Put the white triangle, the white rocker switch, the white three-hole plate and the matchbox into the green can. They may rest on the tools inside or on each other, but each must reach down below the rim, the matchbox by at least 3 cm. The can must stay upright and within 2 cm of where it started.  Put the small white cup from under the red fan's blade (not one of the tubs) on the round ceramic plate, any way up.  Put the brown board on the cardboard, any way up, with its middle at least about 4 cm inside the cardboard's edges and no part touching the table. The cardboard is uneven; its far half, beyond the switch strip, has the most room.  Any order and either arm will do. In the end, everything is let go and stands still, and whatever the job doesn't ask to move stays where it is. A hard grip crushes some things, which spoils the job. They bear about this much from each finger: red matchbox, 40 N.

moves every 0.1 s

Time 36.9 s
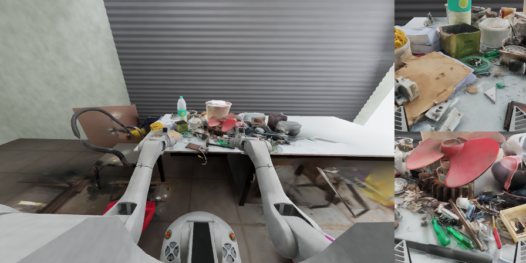C528 R567622443502546589600500498119e553597285 L450622442500546589600501499119e436597285 E500527

R504500492499498499500 L502500495498506501500 B500500502 E502498
R507501485498495499500 L504501490496511502500
R510504480497494499500 L502501487496514504500
R513504478497494498500 L503501486495516504500
R513504477497494498500 L501502484495517505500
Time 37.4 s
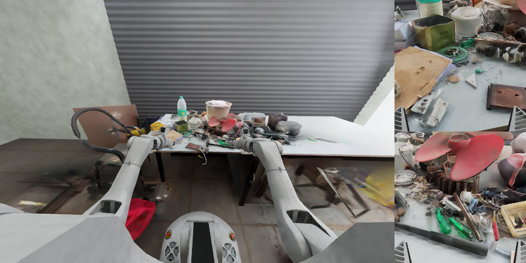C528 R570622435495549587600498507119e561600281 L454623437518552583597504476119e423593286 E500527

R514505476497494498500 L501501484495518505500
R513505477497494498500 L500502484494518506500
R513504477497494498500 L498502484494518506500
R513504477497494498500 L498500485495518506500
R513504476497493498500 L498498486496518506500
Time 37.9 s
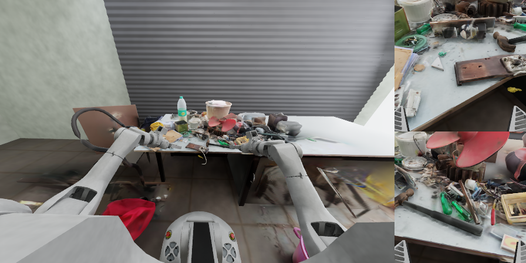C528 R575623423486553584598495519119e574602275 L458625427540563567583508444119e406579289 E500527

R513505476496493498500 L499498487496518505500
R513505477496494498500 L499498487496518505500
R513504477497494498500 L499497487496518506500
R512504477497493498500 L499495488497518506500
R512503477497493498494 L498494489498518506500
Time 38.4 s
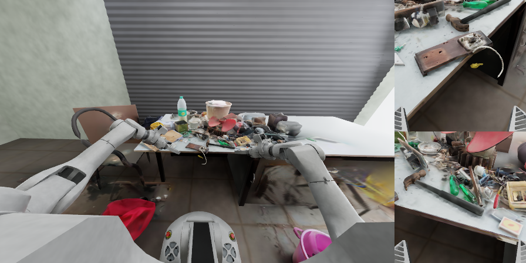C528 R580625412478558578595494531118e587600269 L461626418553572545558508419119e399564296 E500527

R512502478498493498494 L499495489498518506500
R511503478498493498495 L500495489498518506500
R511504477497493498500 L502495488498518506500e502467521
R511503477497493498500 L503495488498518506500e504466522
R512503478498493498500 L498490491499518506500
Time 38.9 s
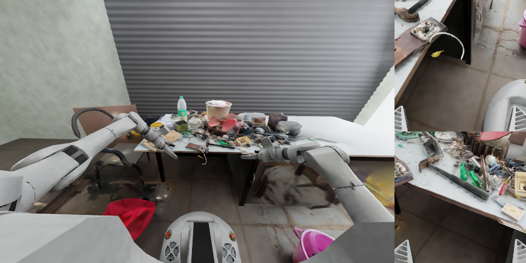C528 R585626400470562572590493543112e598596261 L463628409556580522527507404119e400550306 E500527

R511504478498493498500 L502491490500519506500
R511505477497493498500 L506494488500519506500
R511504477497492498493e522487486 L506492488500519506500
R511504478497492498493 L501487492502518507500
R512505477497493498495 L501484495503518506500
